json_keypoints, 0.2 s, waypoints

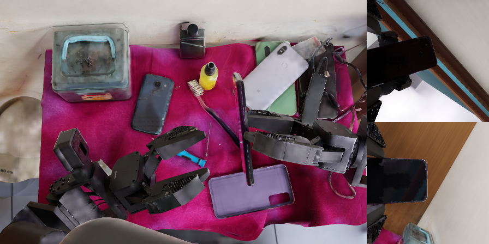R 312 -64 270, 13 99 9, 50 2 -86, 74. L 279 -27 243, 39 -86 33, -73 -7 68, 82. Camera 157 7 912, 23 2 -97, 7 -100 0
{"right": {"points": [296.8, -182.1, 258.9, 288.3, -64.3, 310.5, 335.7, -62.8, 229.4]}, "left": {"points": [232.2, 75.8, 203.7, 241.9, -30.7, 278.1, 316.0, -23.8, 208.8]}}

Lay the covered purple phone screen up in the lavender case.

{"right": {"points": [296.0, -181.7, 257.7, 291.8, -64.0, 303.8, 332.0, -62.6, 235.3]}, "left": {"points": [233.3, 80.2, 203.1, 240.2, -27.1, 277.0, 317.1, -19.5, 209.9]}}
